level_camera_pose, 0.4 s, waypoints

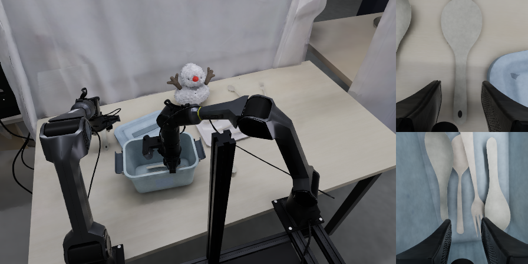R -94 766 579, -4 100 0, -11 0 99, 32. L -381 776 752, -14 90 41, 93 -2 35, 44. Camera 838, 0 72 69, 100 0 0
R477692395496600500489500599032 L405694438486590541593498535044

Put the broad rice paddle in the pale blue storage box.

R489667399481598505534501594033 L405694438486590541593498536045
